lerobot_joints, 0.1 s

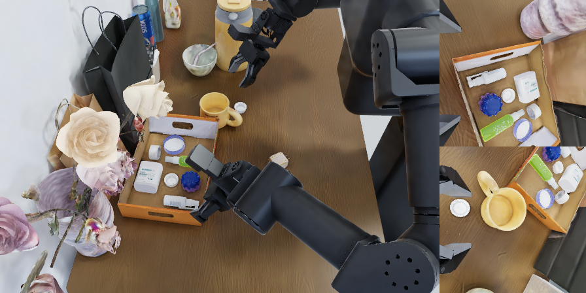R joints 30 -34 3 -142 -18 70 8, 290 -222 124, 49 24 -84, 51 -86 5, 67. L joints 5 59 -30 -123 67 38 29, 363 213 114, 57 -24 -79, -36 -93 2, 105. Camera 275 698 950, 5 -61 -79, -100 -7 -1
{"right_j1.pos": 30.4, "right_j2.pos": -33.8, "right_j3.pos": 2.6, "right_j4.pos": -142.4, "right_j5.pos": -18.4, "right_j6.pos": 69.6, "right_j7.pos": 7.8, "right_grip.pos": 62, "left_j1.pos": 4.8, "left_j2.pos": 58.6, "left_j3.pos": -30.4, "left_j4.pos": -123.2, "left_j5.pos": 66.6, "left_j6.pos": 38.4, "left_j7.pos": 29.0, "left_grip.pos": 98}

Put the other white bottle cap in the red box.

{"right_j1.pos": 25.1, "right_j2.pos": -36.5, "right_j3.pos": 8.6, "right_j4.pos": -138.6, "right_j5.pos": -18.6, "right_j6.pos": 74.8, "right_j7.pos": 8.8, "right_grip.pos": 62, "left_j1.pos": 13.3, "left_j2.pos": 68.1, "left_j3.pos": -27.9, "left_j4.pos": -125.5, "left_j5.pos": 64.4, "left_j6.pos": 29.3, "left_j7.pos": 23.3, "left_grip.pos": 99}
